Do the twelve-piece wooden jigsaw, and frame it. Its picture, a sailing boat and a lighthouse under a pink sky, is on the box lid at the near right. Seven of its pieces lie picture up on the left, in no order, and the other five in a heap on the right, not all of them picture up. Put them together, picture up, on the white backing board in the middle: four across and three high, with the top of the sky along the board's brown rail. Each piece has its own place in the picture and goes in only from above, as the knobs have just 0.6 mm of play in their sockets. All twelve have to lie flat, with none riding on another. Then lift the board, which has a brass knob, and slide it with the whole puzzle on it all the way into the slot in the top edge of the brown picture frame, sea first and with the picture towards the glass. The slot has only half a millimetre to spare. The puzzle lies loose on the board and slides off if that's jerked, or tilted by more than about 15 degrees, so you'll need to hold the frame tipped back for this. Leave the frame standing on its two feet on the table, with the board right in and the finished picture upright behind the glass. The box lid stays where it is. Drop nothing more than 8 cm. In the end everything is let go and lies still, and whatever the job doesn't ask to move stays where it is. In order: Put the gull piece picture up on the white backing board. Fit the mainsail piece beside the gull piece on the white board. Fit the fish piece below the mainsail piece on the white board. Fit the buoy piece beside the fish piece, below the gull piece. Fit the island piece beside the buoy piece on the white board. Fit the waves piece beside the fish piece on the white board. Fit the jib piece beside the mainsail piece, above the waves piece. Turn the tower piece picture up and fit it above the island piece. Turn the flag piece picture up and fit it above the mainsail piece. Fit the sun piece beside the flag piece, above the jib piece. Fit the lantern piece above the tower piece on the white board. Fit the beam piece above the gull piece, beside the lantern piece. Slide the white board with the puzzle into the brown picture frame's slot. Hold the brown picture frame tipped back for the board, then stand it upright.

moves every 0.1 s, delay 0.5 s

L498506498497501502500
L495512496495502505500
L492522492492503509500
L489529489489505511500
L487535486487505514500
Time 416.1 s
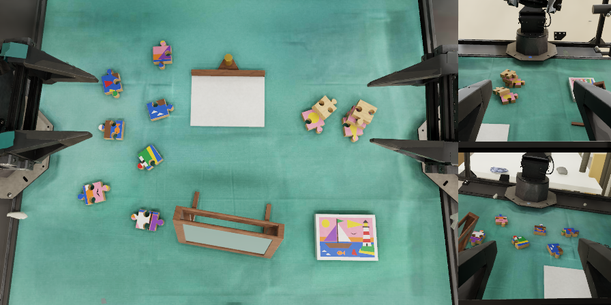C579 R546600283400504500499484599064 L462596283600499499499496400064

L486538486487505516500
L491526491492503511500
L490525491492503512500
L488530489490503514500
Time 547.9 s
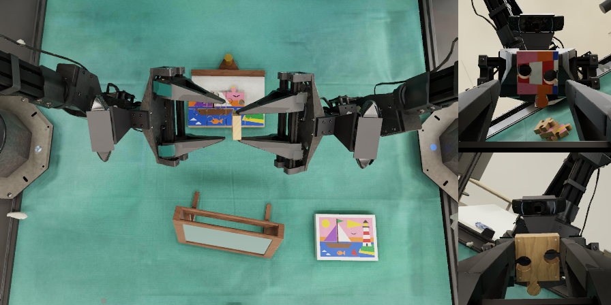C579 R506617283408466481500451587035 L501620286593468482500549413051

L505501497
L502501497
L501501497
L501501496
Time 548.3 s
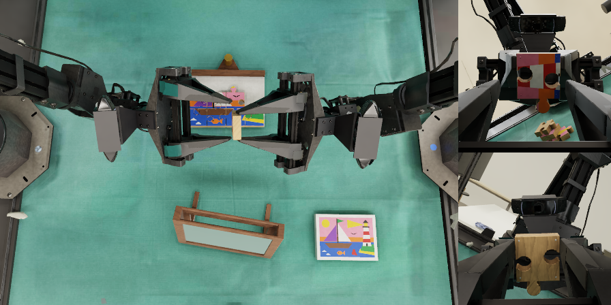C579 R506617283408466481500451587035 L504620286593468482500549413051

L501500497
L500500497
hold
hold
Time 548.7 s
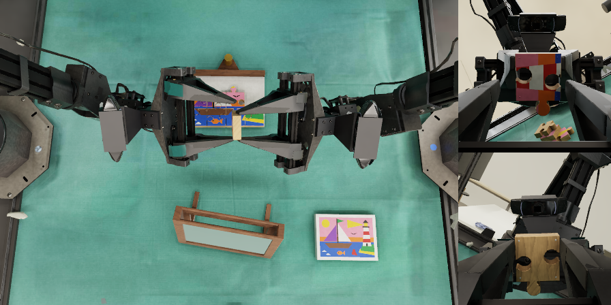C579 R506617283408466481500451587035 L505620286593468482500549413051

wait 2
L500499500500500500474
L500500500500500500474
L500499500500500500485
L500499501500500500491
L500499501500499500491
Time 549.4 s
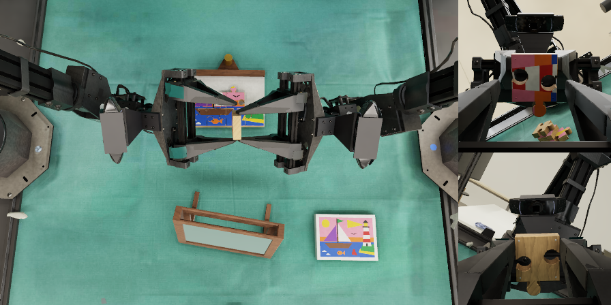C579 R506617283408466481500451587035 L505620285593468482500549413051

L500499500500500500491
hold
hold
hold
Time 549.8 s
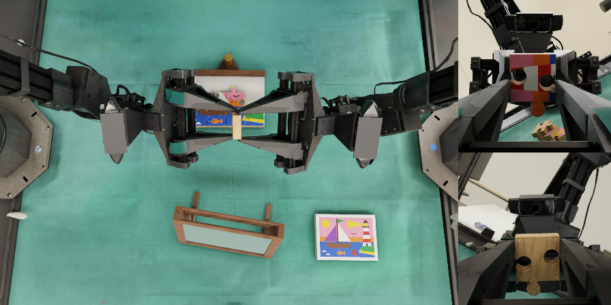C579 R506617283408466481500451587035 L505621285593469482500549413035

hold
R500501499500500500514
R500500500500500500512
R499500500500500500507
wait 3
R506500500
R513500500
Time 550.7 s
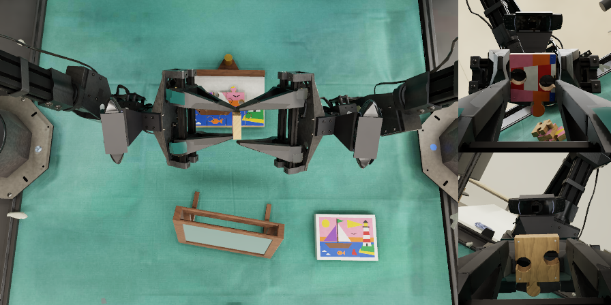C579 R506617283408466481500451587045 L505621285593469482499549413035

R521502501502501499500 L495501501500499501490
R527501504504503498500 L491503502
R525501505508506494500 L493507505501496508490
R522502505512509491500 L498511507501494514490
R519505505514510488505 L503515510501493519490
R519507507514510486505 L506519511500492521490
R519508506514509486505 L506521510499492522490
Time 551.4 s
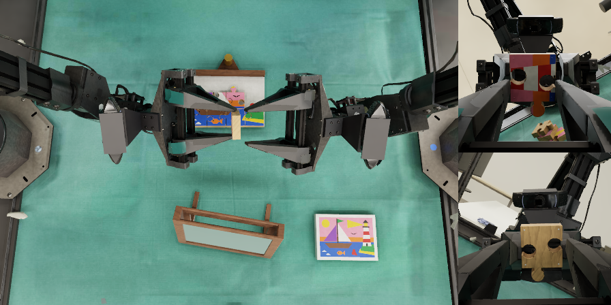C579 R511619283407469482500450586045 L504621285593469482499549413035

R520510505514508485500 L507521510498492523490
R520511505515508485500 L508520510498492522490
R521512506515507485500 L510518511497492521490
R522513506514506485506 L510517511496492520490
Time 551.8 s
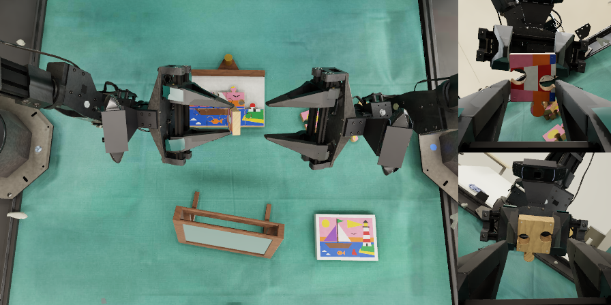C579 R518621286402484489502436577049 L505624289599488489497550414035

R523513506514506484506 L510516512495492520490
R524514507514505483506 L510515511494492520490
R524515507513504482500 L510515510494493520490
R525516508512503481505 L510515509493493520490
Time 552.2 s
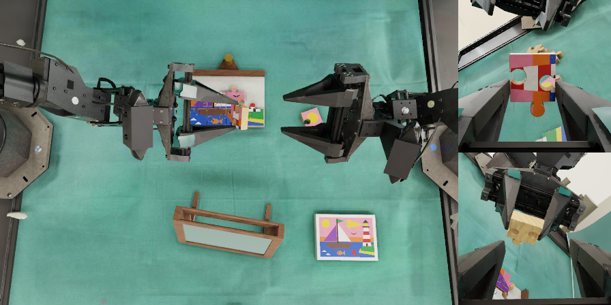C579 R525624289400503498497422563051 L506632292599516499492547412035

R526517508511502481500 L511514509493492519490
R528518509510501480500 L510515509492492519490
R528519510508501479500 L510517508492493520490
R528519512506502477500 L510517509492493520490
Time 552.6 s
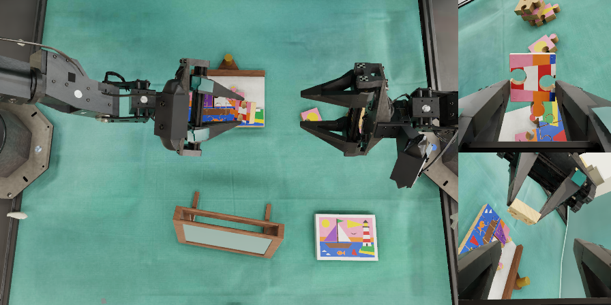C579 R533628293403522508484414548058 L509639296591541506489538408035

R528518512505501477500 L510517510491493519490
R526516511502500477500 L509517512490492519490
R523512511501499478500 L509516513490492519490
R521510511497499479500 L509516512489493519490
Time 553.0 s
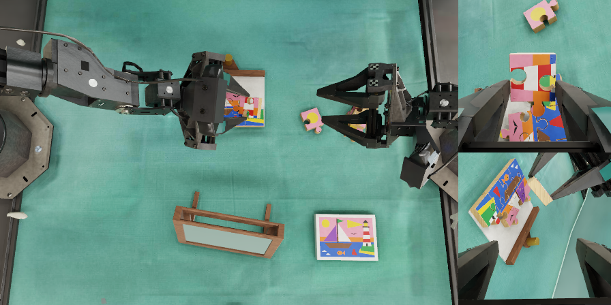C579 R542633295410542513465414537061 L511644299578562510490527404035

R520510510492501479500 L509514511489493518490
R518509509490501480500 L505515512490494515490
R517509508490500480500 L504515512492496512490
R517509508488500480500 L501516513495498507490
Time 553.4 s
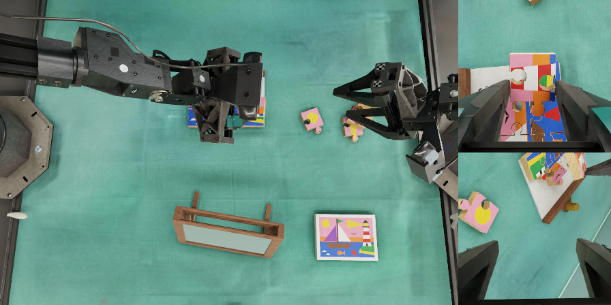C579 R552640299427566516440426530061 L513649302560580507494514401035

R516509507486500481500 L499517513498499503490
R515508507484500483500 L500510509
R514507506484500485500 L501505505
R509504505488501490500 L501502502
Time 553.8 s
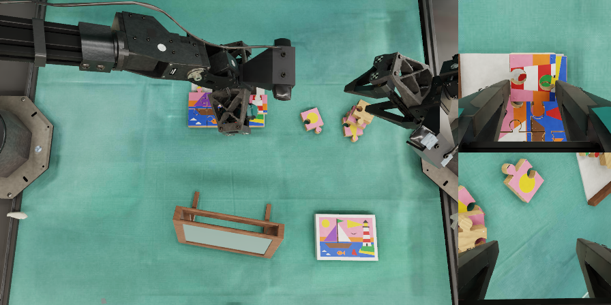C579 R560644302446583509424446536061 L514655305542591501501501400035

R506503504489501493500 L500503502
R506503503488500494500 L500503502
R506503504488500493500 L500503502
R504502503491500495500 L500502502
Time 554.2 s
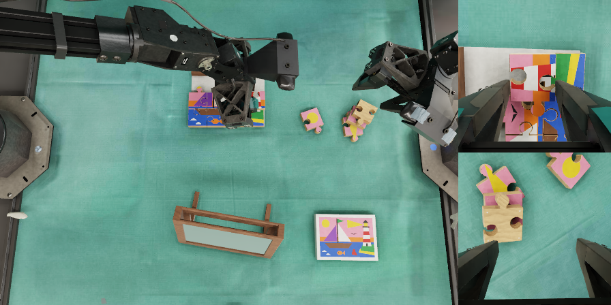C579 R567648304465594494415471544061 L514658308540592500502499400035

R503502502491500496500 L500501502
R504502502490500497500
R505502503489501496500
R505502503489501496500
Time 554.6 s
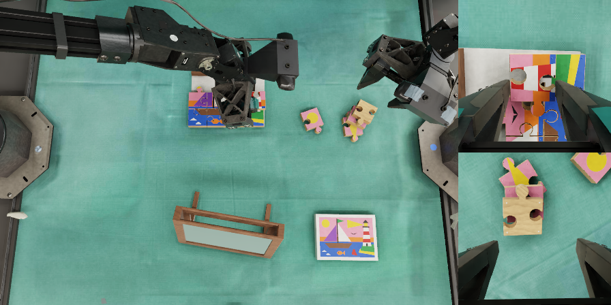C579 R570649306474595482413485548061 L514659308540592499501499400035

R502501502493500498500
R500500501496499499500
R498499500
R498499500
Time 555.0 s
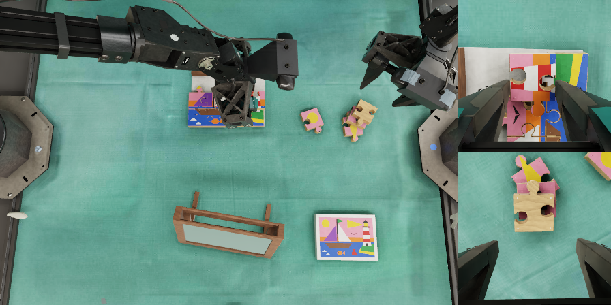C579 R572651306478594472413495550061 L514659308540592499501499400035

R498499500
R498499501
hold
hold
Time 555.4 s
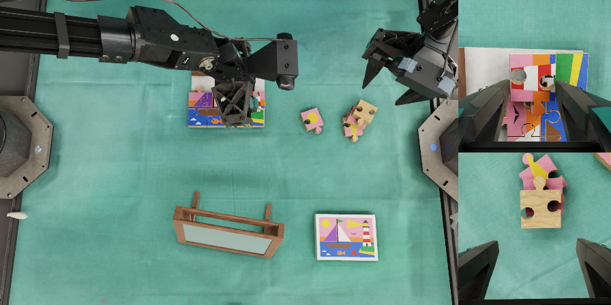C579 R573651306480592467414500550061 L514659308540592499501499400035

hold
hold
R495501492500501501500
R491502487 L500500501
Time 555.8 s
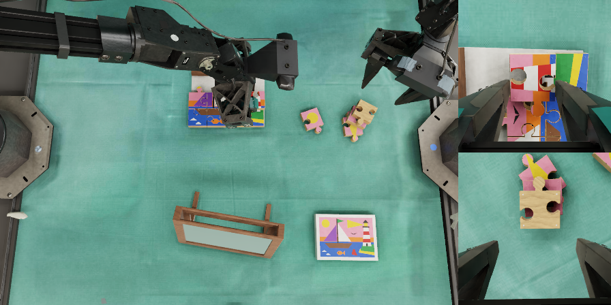C579 R572651306480592466413500550061 L514659308540592499501499400035

R490503483500500502500
R493504482
R495503485
R497503487499501500500
R498503488
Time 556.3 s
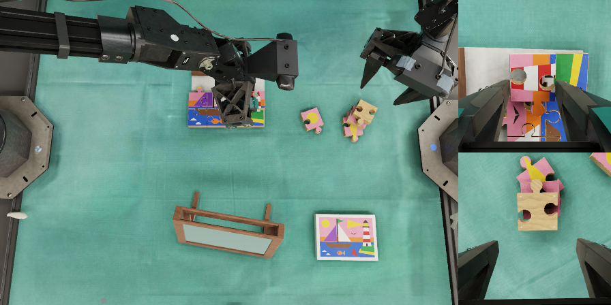C579 R571651306479592467414499551061 L514659308540592499501499400035

R499503489
R500503492 L500501502
R502502494 L500502503
R503502495 L500502502
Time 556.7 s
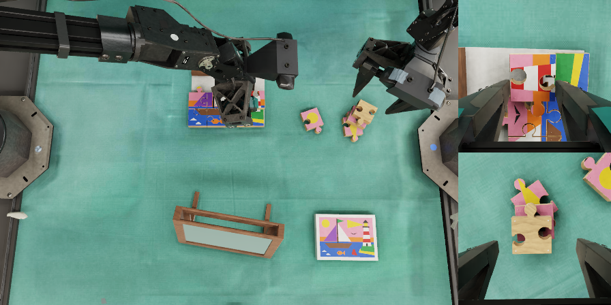C579 R568651301478592467414497550061 L514659308540592499501499400035

R503502495 L500501502
R503502495 L500502502
R502501497 L500502501
R501501498 L500502501
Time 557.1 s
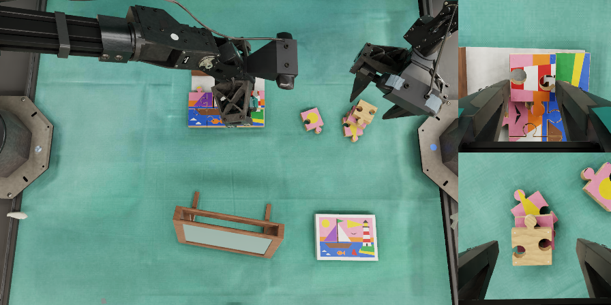C579 R567652300477591466414497550061 L514660309539592499501499400035

hold
hold
hold
hold
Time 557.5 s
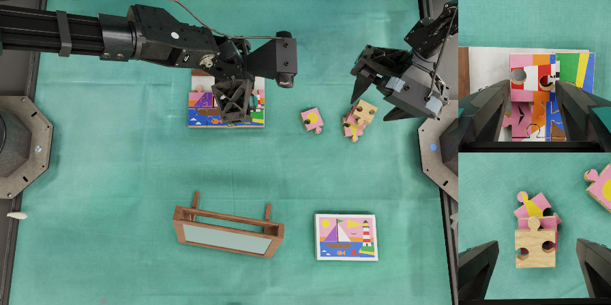C579 R567652299478591466414498551061 L514660309540592499501499400035

hold
hold
hold
hold
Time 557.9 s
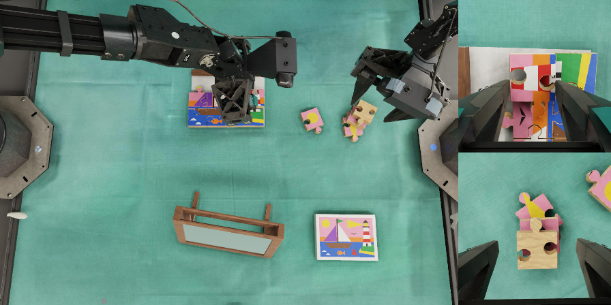C579 R567652299478591466414498551061 L514661310540592499501499400035

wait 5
L499502500
L499504501
L498505500
L497507499
L497506499
L497505500
L497504499
L497503499
L497504499
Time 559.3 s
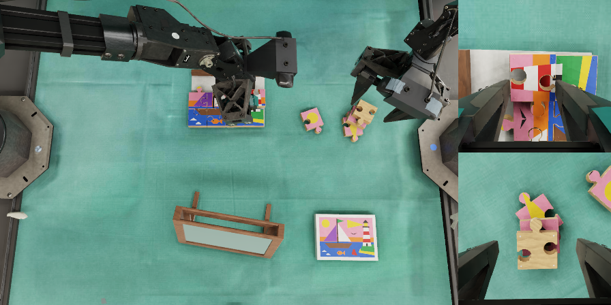C579 R567652299478591466414498551061 L514661310541591500501499400035

L497504499
L497503499
L497503499
L497503500
L497503500
L497503499
L498503500
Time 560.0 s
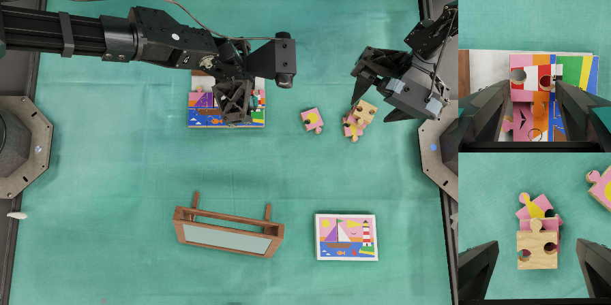C579 R567652299478591466414498551061 L514661310541591500501499400035

R500509500498500500500 L499498500500500500490
R500517500497500499500 L499494500
R500520501497501499500 L500494500
R500518502 L500495500
R501511502 L503491497
R501506501 L505488494
R501502501 L507487492500500500490
R501501501 L509486492
R502501501 L510487493
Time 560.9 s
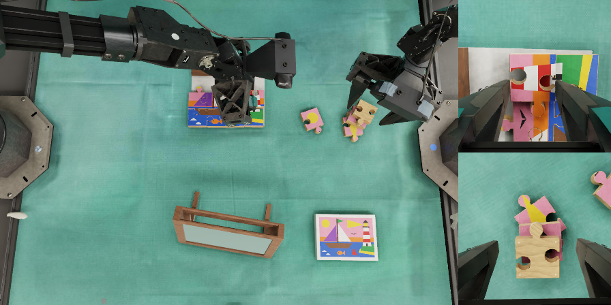C579 R567658298478591464414500551061 L514661310540592499501499400035

R501501501 L509489496
L508490498
L506491500
L504493502
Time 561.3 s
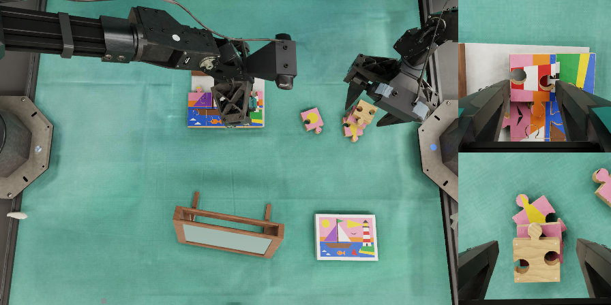C579 R567659298478590464414500551061 L513661308538593499502498400035

L503494504
L501495505
L501495505
L502494505
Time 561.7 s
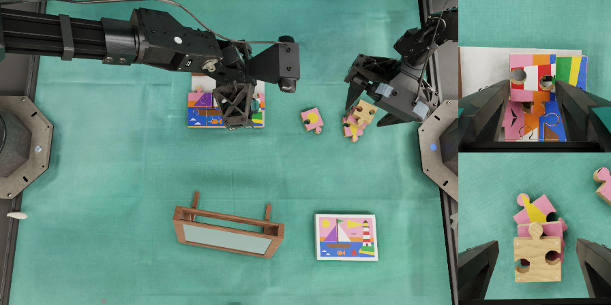C579 R567659298478590463414500551061 L514660307538593499501498400035

L503493502
L503493501
L503493501
L503493501
L503494501
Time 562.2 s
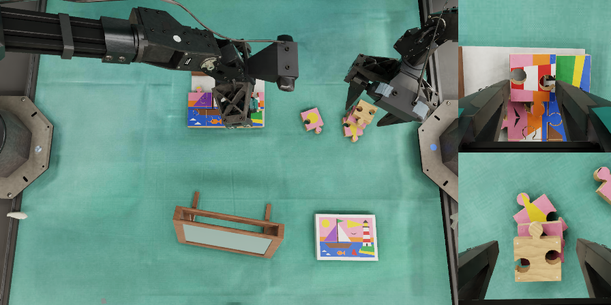C579 R567659299478590463414500551061 L514661308538592499501499400035

L502494501
L502495501
L502496501
L501498501
hold
L501498500
L501498500
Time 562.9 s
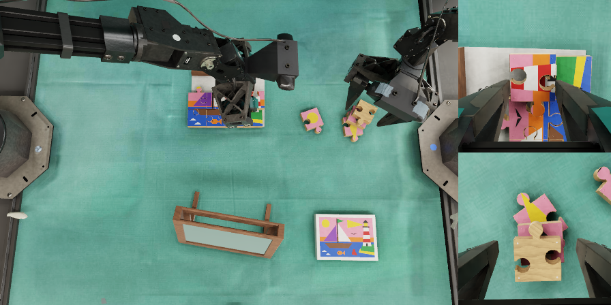C579 R567659299478590463414500551061 L514660308539592499501499400035

hold
hold
hold
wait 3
L500501501
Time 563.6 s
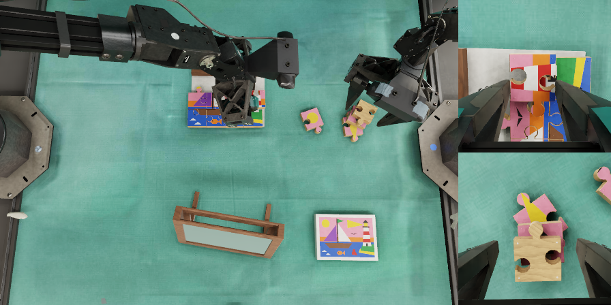C579 R567659299478590463414500551061 L514659309540592499502499400035

L499501501
L499502501
L498503501
L498503501
L497504501
L497505500
L496506500
L495506500
L495506500
L496505499
L497505499
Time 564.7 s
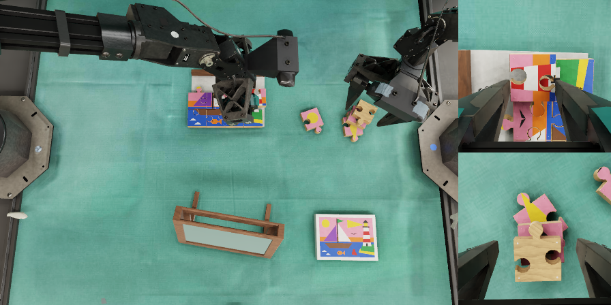C579 R567659299478590463414500551061 L514659309541591500501499400035

L497504499
L496505499
L497504499
L498503500
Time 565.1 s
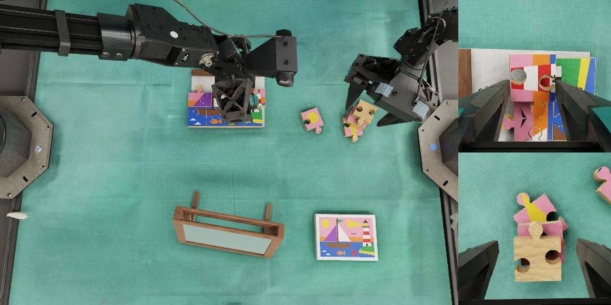C579 R567659299478590463414500551061 L514660310541591500502499400035

L499502499
hold
hold
hold
hold
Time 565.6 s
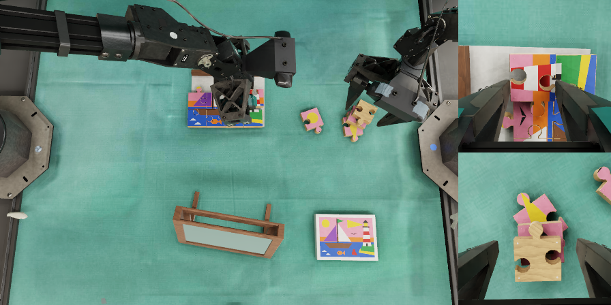C579 R567659299478590463414500551061 L513660309540592499501499400035

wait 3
L500503499
L499505499
L498507500
L498508500
L499507500
L499506500
L500505499
L499504500
L499505500
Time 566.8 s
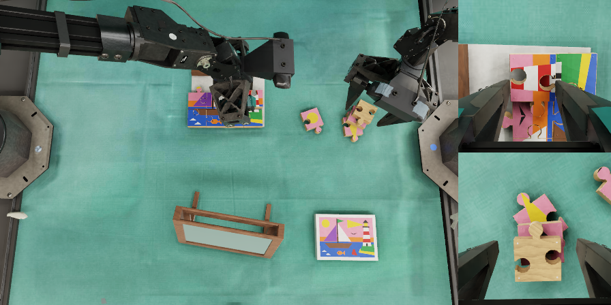C579 R567659299478590463414500551061 L513661309541591500501499400035

L499504500
L499503500
L500502500
hold
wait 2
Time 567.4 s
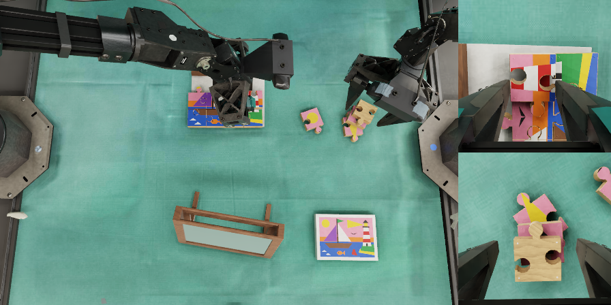C579 R567659299478590463414500551061 L513662309540592500501499400035

hold
L502500499
L503500499500502500490
L505499498
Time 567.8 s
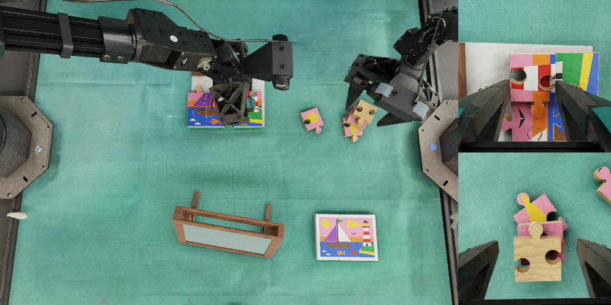C579 R567659299478590463414500551062 L513663309540592499501499400035

L507499498500502500490
L506500498
L505499498
L503499498
L502499498
L503499498
L502499498
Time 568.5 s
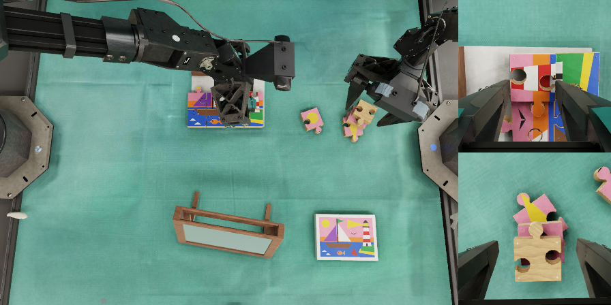C579 R567659299478590463414500551062 L514663309540592499500499400035

L502499498
L501499498
hold
hold
hold
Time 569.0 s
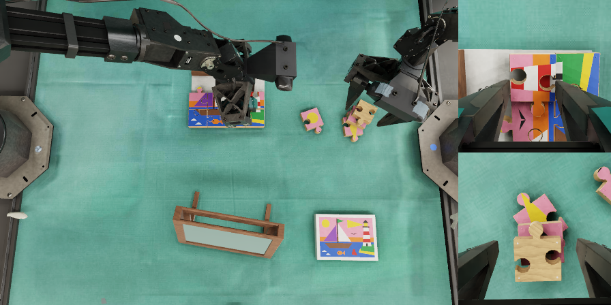C579 R567659299478590463414500551062 L514663309540592499500499400035

L501500499500500500514
L500500500500500500507
hold
hold
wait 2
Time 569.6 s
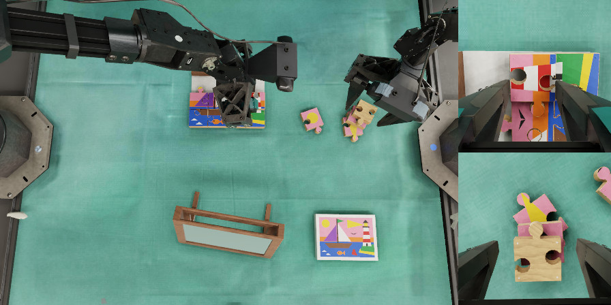C579 R567659299478590463414500551062 L514663309540592499499499400037

hold
hold
hold
hold
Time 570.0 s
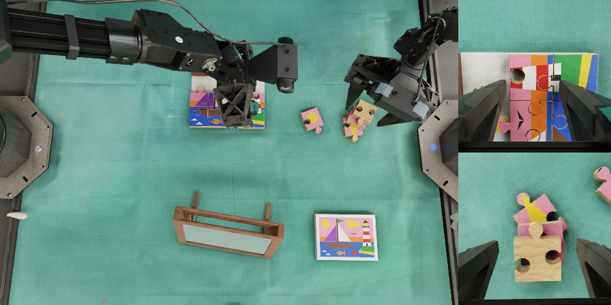C579 R567659299478590463414500551062 L515663308540592498499499400041

hold
R500500500500499500465 L501494501500500499500
R501500500500499499465 L502489501501500497500
R500498501501500500478 L502485500501501497500
R498496501501500501490 L501481499502502497500
R498490502501500502491 L498482498506506496500
R498484502501500501491 L496483497511510494500
R496480501503499502490 L495485494514514493500
R493478500506497502490 L494485491515516493500
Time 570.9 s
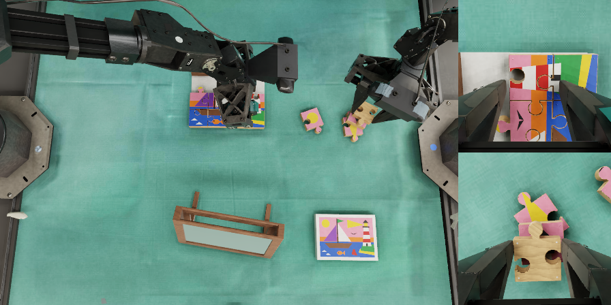C579 R567659299479591463414500551037 L515661308540591499499499400041

R490482498511492504490 L494486492515516493500
R489486497515489506490 L493486493515516493500
R486489497517488508490 L493486493515516492505
R485490497518488508490 L493486492515517492505
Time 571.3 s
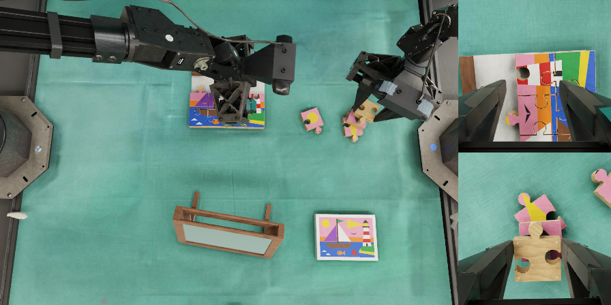C579 R567655299478591464414499551037 L514657308546589504489510401041

R485492495517488509490 L493487492515516492505
R485493495517488509490 L492488492514516493500
R485494495516488510490 L492487492514516493500
R484494494516488510490 L492487492514516492500
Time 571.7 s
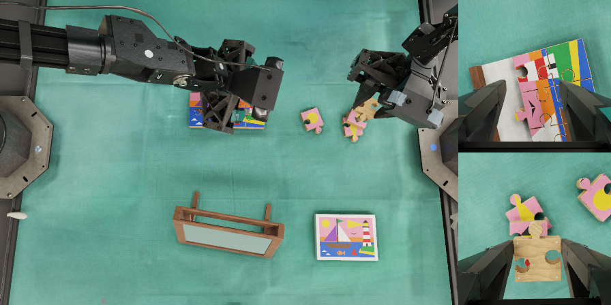C579 R563650298475594476409486540037 L513652306554584510472529409043

R483492494515489512490 L492488491514516492500
R482492493515489512490 L492488491514516492500
R481492494514489513490 L492489491514516492505
R480491494514488513490 L492489491514517492505
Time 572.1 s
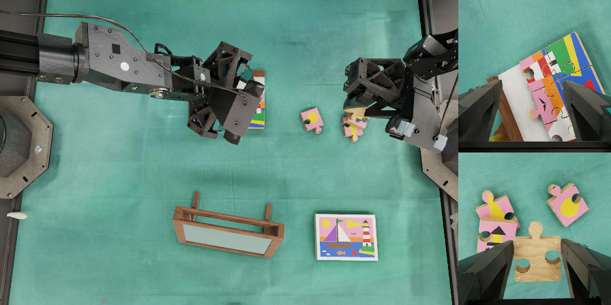C579 R558647297467594492407469521037 L511648304563576512458547423047

R479490493513489515490 L492489490514516492500
R478490493512489515490 L491490490514516492500
R476489492512488516490 L491490490514516492500
R475488491511488516490 L491490491513515492500
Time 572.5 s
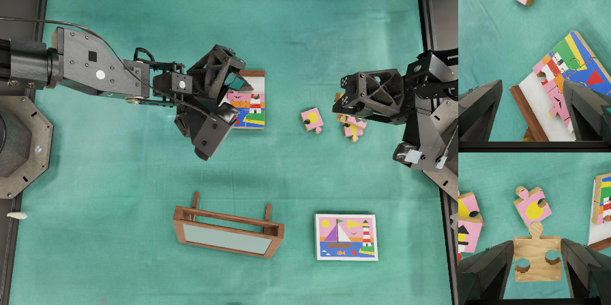C579 R551644295454589503411454501037 L509643302573567511450564442049

R473489490510488516490 L491490491513515492500
R472488490510488517490 L490491493513515492500
R471487489508488517490 L490491493513515492500
R470487488507487517490 L490490493513515491500
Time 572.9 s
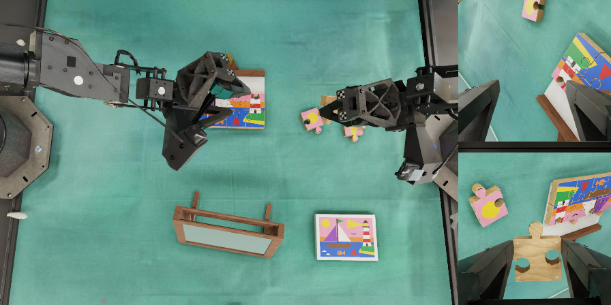C579 R543639294437578508423439482037 L507638298581558507448578466052

R468486487505486517490 L489491492513514491500
R466484486504483518490 L489491492513514491500
R465481487503482518490 L490492492512514491500
R465479488501483518490 L490492492512514491500
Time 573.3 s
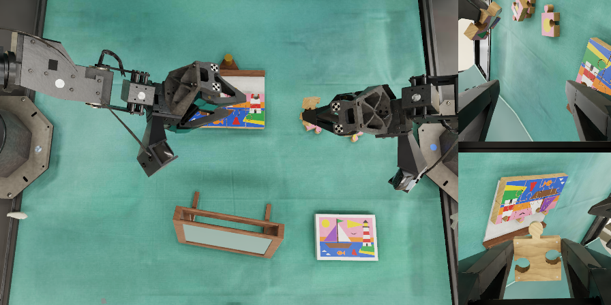C579 R533635291422562507440429464037 L505632295588548499453588491052

R466479488499483517490 L489492492512514491500
R469480489498484516490 L490493492511513492500
R477484493497488511490 L492497495507509494500
R481486494497490509490 L492499496505507495500
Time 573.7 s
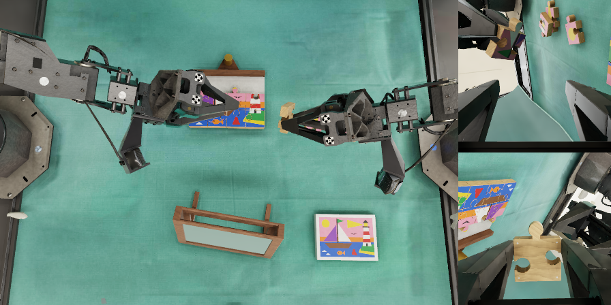C579 R523631286411546495462421452037 L503627292592537490465592515052

R483487493497490508490 L493499495505507496500
R485487494497491508490 L493500496505506496500
R487488496497492507490 L494501497504505497500
R490490497498494505490 L495503498502504499500
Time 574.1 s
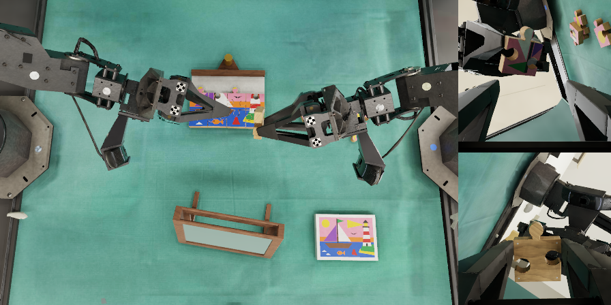C579 R513626283407530478485416449037 L500622289594528480479592533052

R494492498498497503490 L495501497502505498500
R497493498499498503490 L494500498503505497500
R498493498 L493500497504506496500
R498493499 L494500496504506496500
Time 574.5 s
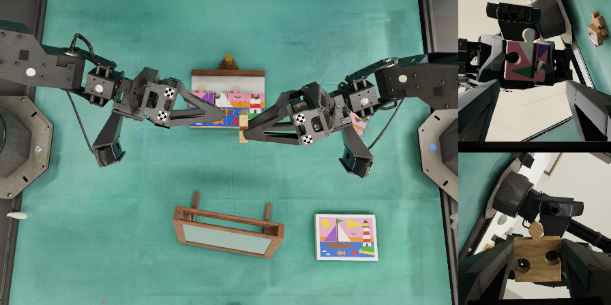C579 R508623281408523468496414450037 L499620288594524474489590542052

R498493500 L495501497503504498500
R499494500 L496504499
R499495500 L497505501
R500497500 L497506501
